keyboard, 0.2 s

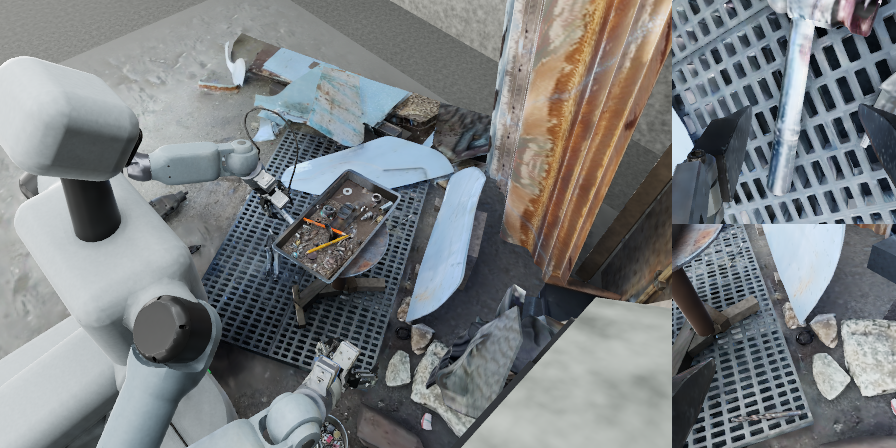R 70 1102 467, 43 57 70, 84 2 -54, 101. L -143 1342 1045, 36 93 8, -64 31 -70, 61. Camera 1466, 1 80 60, 100 -2 0

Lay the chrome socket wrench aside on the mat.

L> d9 f7 w1 i1 e1 j1 x5
